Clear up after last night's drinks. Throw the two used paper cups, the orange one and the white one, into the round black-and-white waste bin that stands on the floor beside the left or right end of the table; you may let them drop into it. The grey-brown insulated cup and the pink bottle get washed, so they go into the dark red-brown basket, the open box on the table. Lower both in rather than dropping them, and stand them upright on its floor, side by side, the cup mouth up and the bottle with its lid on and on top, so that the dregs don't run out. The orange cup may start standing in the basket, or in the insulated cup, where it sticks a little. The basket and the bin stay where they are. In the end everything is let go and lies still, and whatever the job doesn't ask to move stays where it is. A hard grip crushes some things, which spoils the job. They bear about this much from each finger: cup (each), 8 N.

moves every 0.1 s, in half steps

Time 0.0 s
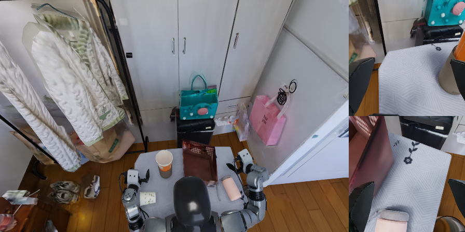C551 R579728357460563567588506547082e589718294 L456730347513532594599497487082e464738274

L524520499502508500500
L546540500502516500500
L554544503504520502500
L558538503508522504500
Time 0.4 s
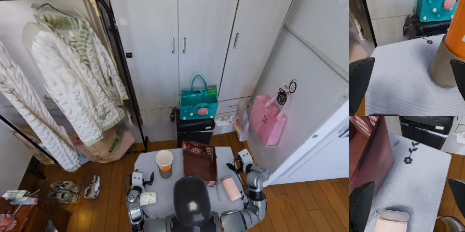C551 R579728357460563567588506547082e589718294 L463737347521532592598496479082e467739269

L564540501508522502500
L564540499508522502500
L546524500506516502500
L540520500506514502500
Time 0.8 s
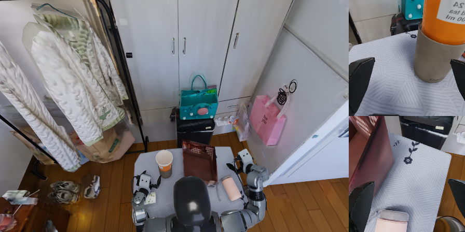C551 R579728357460563567588506547082e589718294 L473744346531530590595497468082e471739263

L536520498504512500500
L536522496504510500500
L530516497504508500500
L526512499504508502500
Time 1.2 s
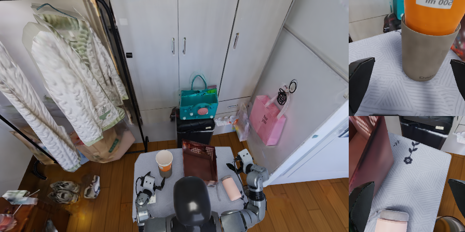C551 R579728357460563567588506547082e589718294 L478748346536528589593498463082e473739261

L520510499502506502500
L518510497502506500500
L516510497
L516510497502504500500
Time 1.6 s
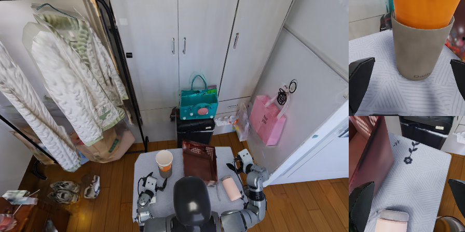C551 R579728357460563567588506547082e589718294 L481750346538528588592498461082e474739260

L518508499502504500500
L512504499
L508500498
L504498498
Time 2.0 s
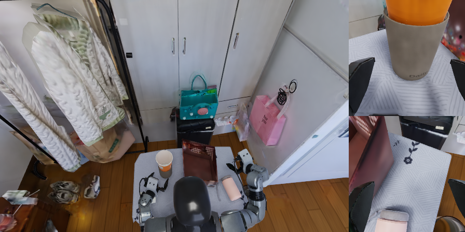C551 R579728357460563567588506547082e589718294 L482751345539527588591498460082e474739260

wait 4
L515504521
L524508539502502502500
L520510537
L517516529
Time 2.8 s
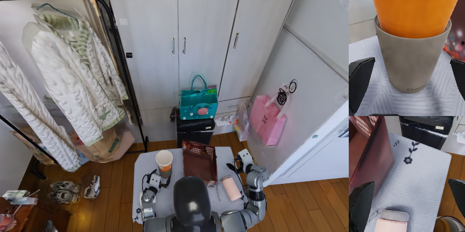C551 R579728357460563567588506547082e589718294 L485751351540527588591500459082e475740265

L515514527
L515512529
L509508522
L507508518
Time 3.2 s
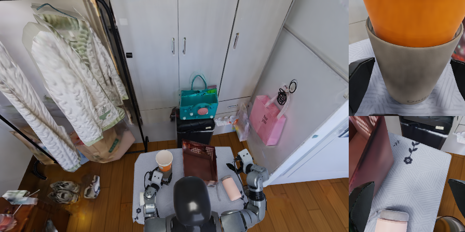C551 R579728357460563567588506547082e589718294 L487753355540527588591500459082e476741269

L507506516
L509506516
L509504516
L509504514
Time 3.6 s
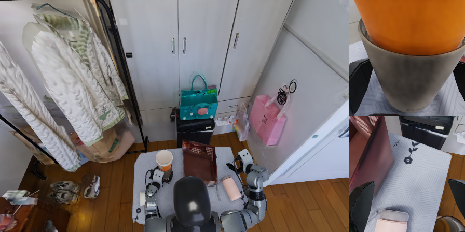C551 R579728357460563567588506547082e589718294 L488754357540527588591499459082e476741271

L507504514
L506502510500500500495
L504500506502500500495
L502498504502500498494
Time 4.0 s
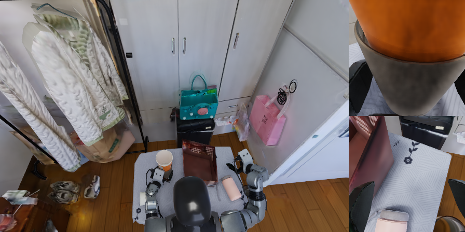C551 R579728357460563567588506547082e589718294 L488755359539527588591500460077e476742272

L502498502500502498494
L504498502500502498494
L504498502500502498494
L504498502500500500495
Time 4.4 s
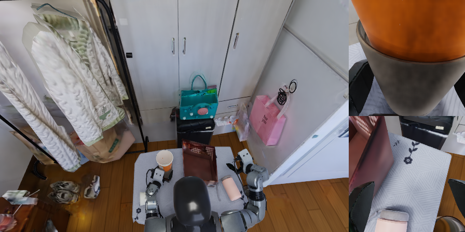C551 R579728357460563567588506547082e589718294 L489755359539527588591500459075e476742272

L502498502500500500495
L500498502500500500507
hold
hold
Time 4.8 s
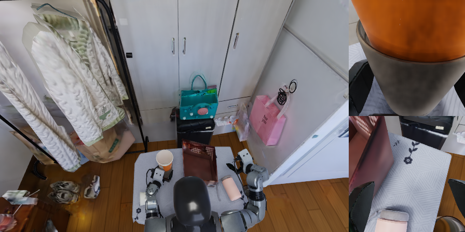C551 R579728357460563567588506547082e589718295 L489755359539527588591500459075e476742273

hold
R475496519504488500500 L500474500
R452492536506474500500 L500450500
R450492538506472500500 L502444500
R446492535506470500500 L508436494508514504500
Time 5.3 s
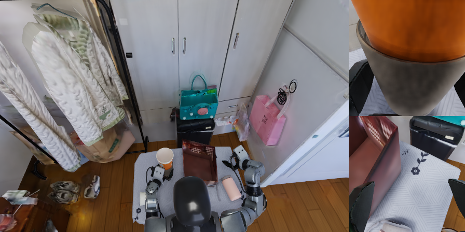C551 R572727362451560563582506558082e587717299 L490749359541528587591499458075e475741274

R436488535508464502500e496480532 L515438485506526508500
R449488528506472502500e501478522 L513450487506522508500
R445488521506470502500 L517456481508526506500
R435482523510464504500 L519458477508530508500
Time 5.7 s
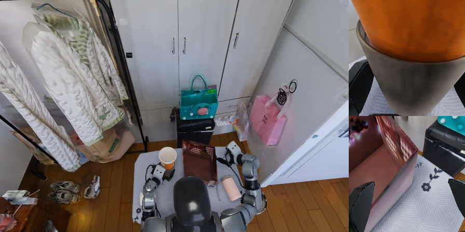C551 R563725367440557556570505571082e586715303 L493741356552529580583504444075e470740277

R423476520516458507500 L523448473511536513500
R417480512514456509500 L525448471511538513500
R414480502515458511500 L524452469509538512500
R414478498515458513500e485492521 L522454469509538512500
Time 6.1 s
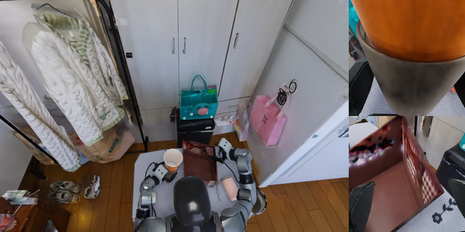C551 R549722370424549543550502587082e582714308 L498733351568530566566512426075e464738280

R415480486515458515500e489496513 L513468481508522508500
R415478480515458517500 L502484492506508504500
R415474472517460519500 L496492500
R418470466517460521500 L494494502
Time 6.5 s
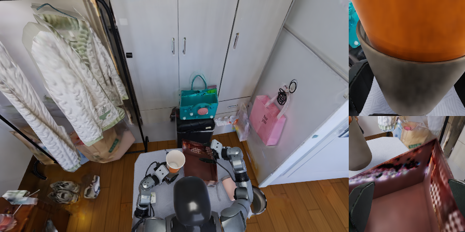C551 R535721366412538527529499596082e580715310 L499731349572531562561515422075e462736281

R445474473513472515500 L494494504
R448470467513472515500 L494494504
R440468457513468517500e496498504 L494494504
R448470461511472515500e500496502 L496496502
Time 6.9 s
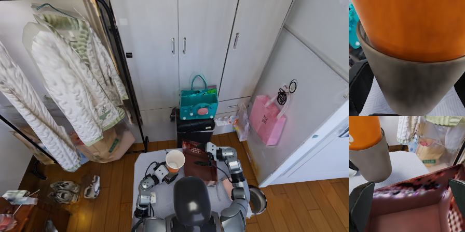C551 R525718360405529513513496599082e577717311 L499731349572530562561516422075e461736281

R454470460509474514500
R456470458507476514500
R456468456509476516500
R469476468508482510500
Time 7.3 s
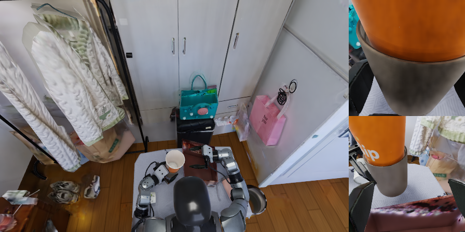C551 R519714354402521503501493600082e576718311 L499730349572530563561516422075e461736281

R477478473506484510500e504494502
R479480473506484508500e508490502
R479478473506484510500
R481478477506486508500
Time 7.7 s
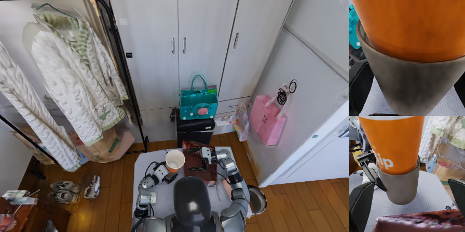C551 R516713350402517495494492600082e577717310 L499730349572530563561516422075e461736281

R485478481506488506500
R485480481506488506500
R485480481506488508500
R485480481506488508500
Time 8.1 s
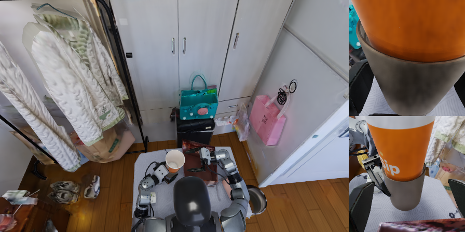C551 R514711348401515491490491599082e577718311 L499730349572530563561516422075e461736281

R487482483504490506500e506488504
R491484488504494504500e510488504
R492486492504496504500
R494486496504496504500
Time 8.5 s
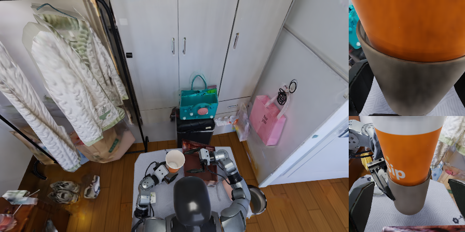C551 R513711347402513489487491599082e577717311 L499730349572530563561516422075e461736281

R496488498
R498488498
R498492498
R500494498
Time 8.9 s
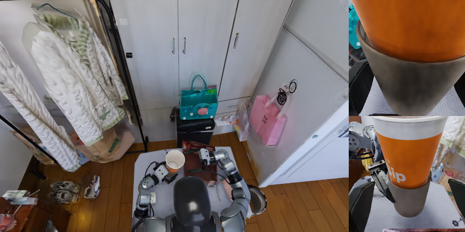C551 R513710346402513488486490599082e577716311 L499730349572530563561516422075e461736281

R500496500
hold
hold
hold
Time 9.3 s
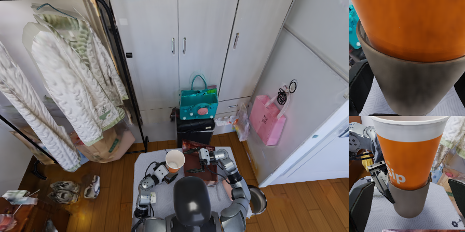C551 R513709346402512488486489598082e577716311 L499730349572530563561516422075e461736281

hold
R476502497502500498500
R456502496
R456506494
R462512496
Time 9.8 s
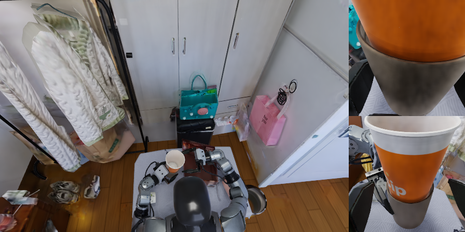C551 R507709345402512487486488598082e575717313 L499730349572530563561516422075e461736281

R466512496
R464510496
R472510497
R478510497
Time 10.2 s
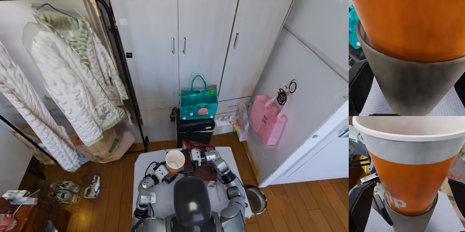C551 R502710345402512487486488598082e572717314 L499730349572530563561516422075e461736281

R480508497
R480506497
R480506497
R482508497
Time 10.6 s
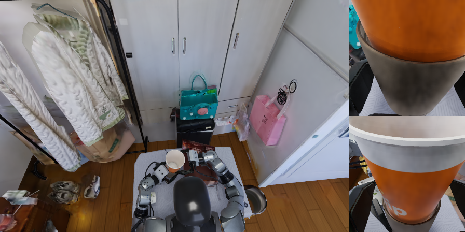C551 R499710345402513487486488598082e571718314 L499730349572530563561516422075e461736281

R482508497
R486506497500502496495
R492504500500502496495
R494504498500500498495
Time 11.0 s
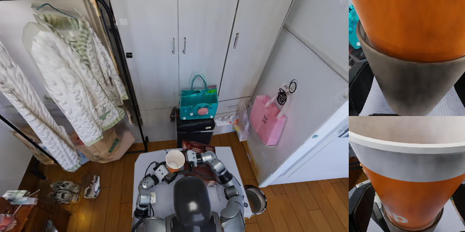C551 R498710344402513488486489598078e570718314 L499730349572530563561516422075e461736281

R496504500500500498495
R498504500500500498495
R498504500500500498495
R498504500
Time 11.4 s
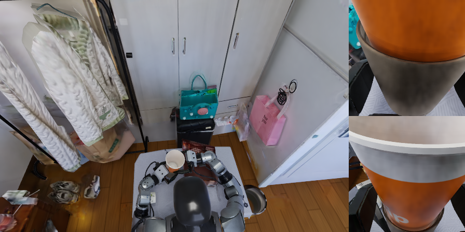C551 R498711344402514487486489598073e570718315 L499730349572530563561516423075e461736281

hold
hold
hold
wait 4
R500496500
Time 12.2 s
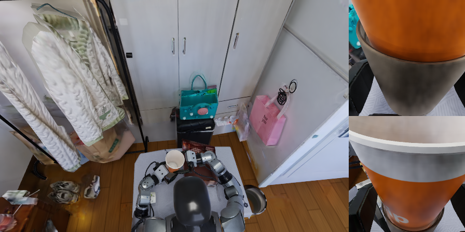C551 R497711344402514488486489598072e570718315 L499730349572530563561516423075e461736281

R500490498
R502482498
R504472496
R506454494
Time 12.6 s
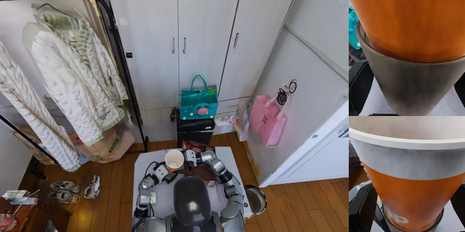C551 R497709344402516488486489598072e570716316 L499730349572530563561517422075e461736281

R508442492
R510434492
R512432491
R510452492
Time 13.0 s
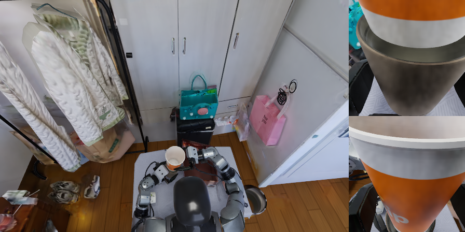C551 R499699343402516488486488598072e570712318 L499730349572530563561517422075e461736281

R506476496
R504490498
R504490500
R504492500
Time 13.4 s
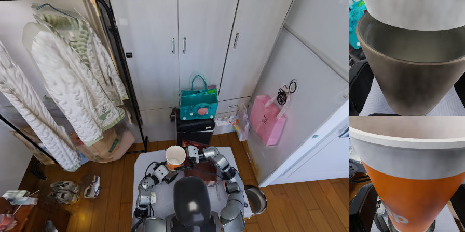C551 R499698343402515488486489598072e570711319 L499730349572530563561516422075e461736281

R504492500
R502492500
R502494498
R500496500
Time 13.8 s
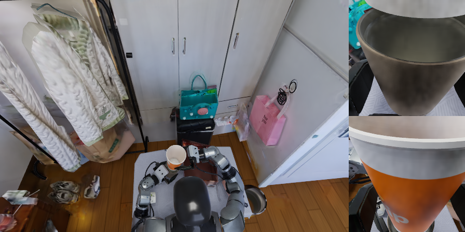C551 R499697343402515488486489598072e571711319 L499730349572530563561516422075e461736281

hold
hold
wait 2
R521492521506506494500
R542484540511512488500
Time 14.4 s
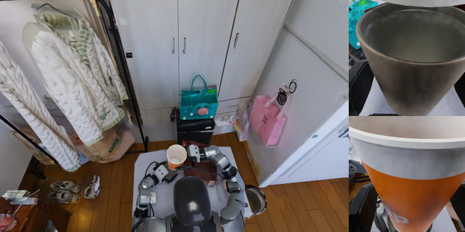C551 R501696344402516489487487598072e572709319 L499730349572530563561516422075e461736281

R546484546511514487500
R550488548511516487500
R556492553513518485500
R563492559513520483500
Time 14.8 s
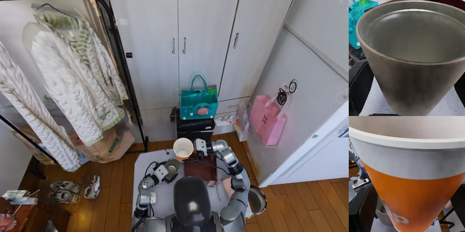C551 R510693352403525499494480598072e576703319 L499730349572530563561516422075e461736281

R565502559513520481500
R567512557513522479500
R562520551513520479500
R562522549513518477500
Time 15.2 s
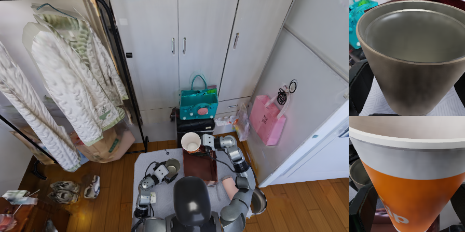C551 R521694362408536512502473596072e579699318 L499730349572530563561516422075e461736281

R564526551513520477500
R562526549511520477500
R564528547511518477500
R568532547511520475500
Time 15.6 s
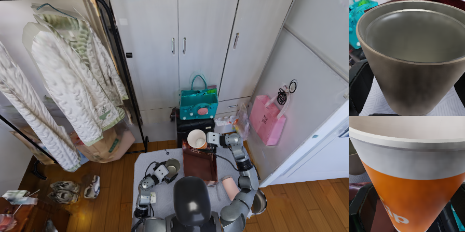C551 R532698369415547524508465593072e581697317 L499730349572530563561516422075e461736281

R566530543511518477500e517482489
R566530541511518475500e517482489
R570534541511518475500
R562532537511516477500
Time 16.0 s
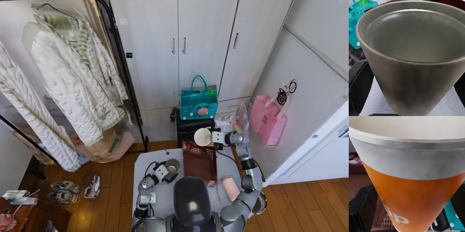C551 R543704376425556535511458590072e584694316 L499730349572530563561516422075e461736281

R570532537513518475500
R574534536511520473500
R571532531511518475500
R575534530509518472500
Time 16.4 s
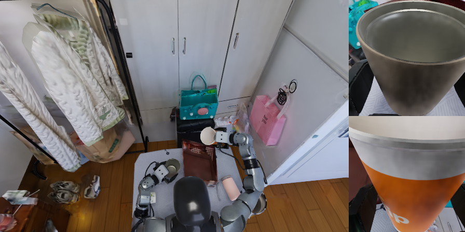C551 R554708382437563546512449585072e585694315 L499730349572530563561516422075e461736281

R579538528509518470500
R577536526507516472500
R577536520507516472500
R583536518507516470500
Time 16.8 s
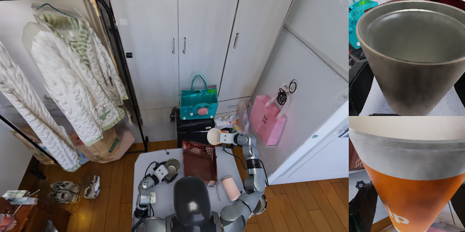C551 R566714386452569554511443582072e585693314 L499730349572530563561516422075e461736281

R573530514507512470500
R578534508506512468500
R582538502506512466500
R574534500503510470500
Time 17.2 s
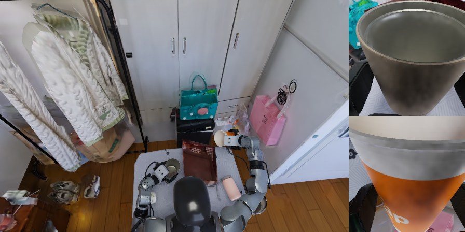C551 R578719387468574559504439579072e587693313 L499730349572530563561516422075e461736281

R572538493502508468500
R577542488502508466500
R573540486500506468500
R565538483500502468500
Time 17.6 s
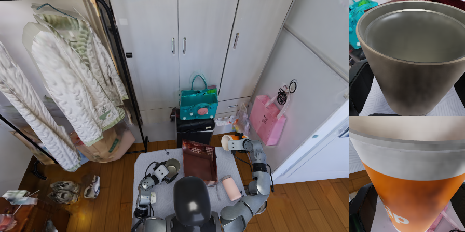C551 R589726385483578561495438578072e589694310 L499730349572530563561516422075e461736281

R569542479498502466500
R569542475498504468500
R563538475498500468500
R567540471496500466500
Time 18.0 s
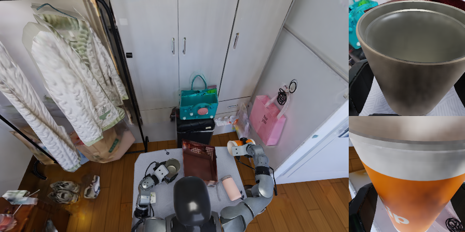C551 R599733381497580560485441579072e591695307 L499730349572530563561516422075e461736281

R563538473496500468500
R564538469496500468500
R570538465496498466500
R566534467496498468500
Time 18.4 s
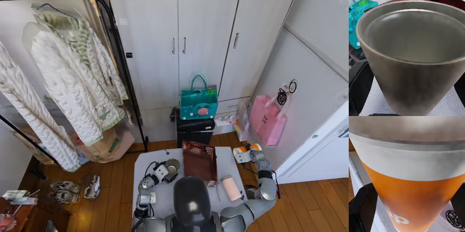C551 R609740376510581558473447580072e593695304 L499730349572530563561516422075e461736281

R566534465496498466500
R570536459494498464500
R570530463494500466500
R570526463496498466500
